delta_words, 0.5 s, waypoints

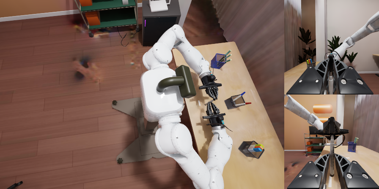R 467 924 261, -15 -1 99, 99 0 15, 10. L 465 841 273, 14 -18 -97, -99 1 -14, 11. Camera 1060, 0 94 33, 100 0 0

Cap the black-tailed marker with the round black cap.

R right 0 tipaway 0 close 10 L right 1 down 5 tipaway 0 close 11
